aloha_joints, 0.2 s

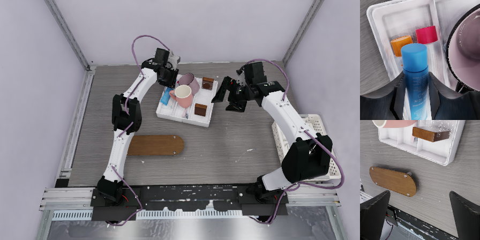R joints 12 85 75 -43 -23 34, 335 -145 198, 45 50 -74, -9 -80 -59, 77. L joints -20 147 136 -45 11 4, 556 72 54, 46 -36 -81, -49 -87 11, 29. Camera -174 14 960, 50 2 -87, -1 -100 -3
[-0.347, 2.568, 2.377, -0.786, 0.187, 0.073, 0.33, 0.212, 1.491, 1.304, -0.751, -0.402, 0.590, 0.86]

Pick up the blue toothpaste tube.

[-0.310, 2.484, 2.354, -0.806, 0.304, 0.200, 0.00, 0.205, 1.504, 1.318, -0.767, -0.425, 0.588, 0.86]
